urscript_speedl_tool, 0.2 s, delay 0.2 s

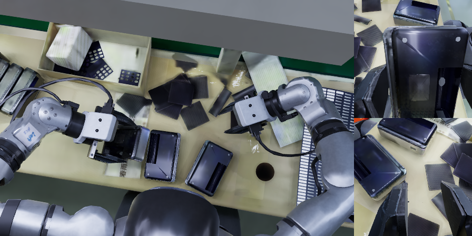R 104 853 147, -76 61 -21, -33 -9 94, 34. L -103 827 101, 79 57 -23, -23 -6 -97, 70. Camera 935, 0 98 18, 100 0 0

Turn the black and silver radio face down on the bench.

speedl(in_tool([-0.019, 0.014, 0.010, 0.13, -0.24, -0.17]), a=5) # right
rq_move(148) # right
speedl(in_tool([-0.055, 0.005, -0.024, -0.01, -0.27, 0.08]), a=5) # left
rq_move(69) # left
